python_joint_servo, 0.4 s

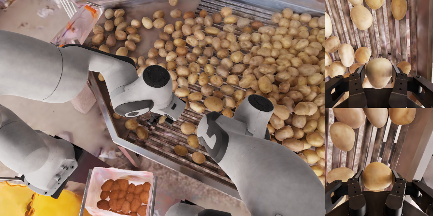R joints 2 -14 1 -167 0 136 35, 266 -294 102, -28 -1 -96, -94 -21 28, 51. L joints -13 -1 -34 -150 -1 150 6, 302 -19 127, 2 -1 -100, -99 14 -2, 47. Camera 34 -153 995, 32 15 -93, 42 -91 0
right.servo_j([0.036, -0.246, 0.014, -2.907, 0.008, 2.374, 0.612])
right.gripper.move(0.051)
left.servo_j([-0.222, -0.016, -0.601, -2.610, -0.014, 2.617, 0.112])
left.gripper.move(0.047)

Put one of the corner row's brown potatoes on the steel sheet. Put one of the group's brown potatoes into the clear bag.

right.servo_j([0.345, -0.483, 0.272, -2.958, 0.265, 2.291, 0.887])
right.gripper.move(0.011)
left.servo_j([-0.051, 0.053, -0.433, -2.498, 0.059, 2.567, 0.405])
left.gripper.move(0.007)
